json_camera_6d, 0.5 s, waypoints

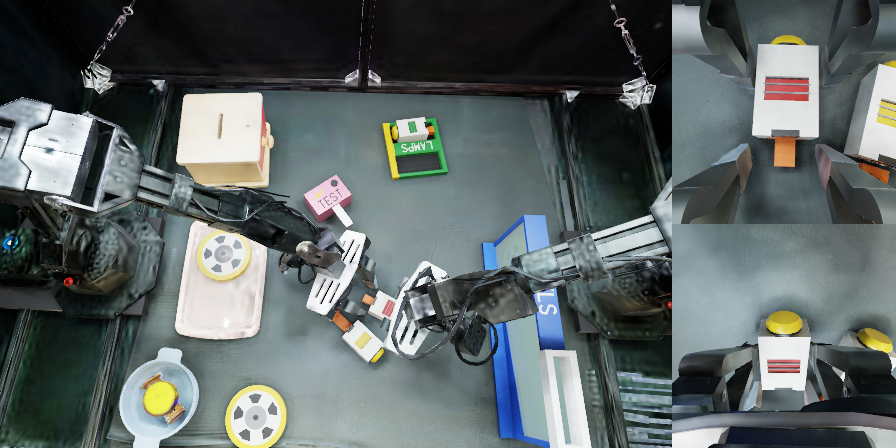R 104 155 753, -15 29 95, -46 82 -32, 40. L 54 133 770, 45 51 73, -44 84 -32, 43. Camera 784, -1 -36 -93
{"right": {"position": [0.104, 0.155, 0.753], "rotation": [0.873, 0.487, -0.009, -0.463, 0.825, -0.324], "gripper": 0.040}, "left": {"position": [0.054, 0.133, 0.770], "rotation": [0.774, 0.182, -0.607, -0.444, 0.839, -0.315], "gripper": 0.043}}

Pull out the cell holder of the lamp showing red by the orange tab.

{"right": {"position": [0.103, 0.156, 0.753], "rotation": [0.875, 0.484, -0.007, -0.460, 0.827, -0.324], "gripper": 0.000}, "left": {"position": [0.056, 0.134, 0.772], "rotation": [0.771, 0.177, -0.611, -0.444, 0.838, -0.317], "gripper": 0.000}}
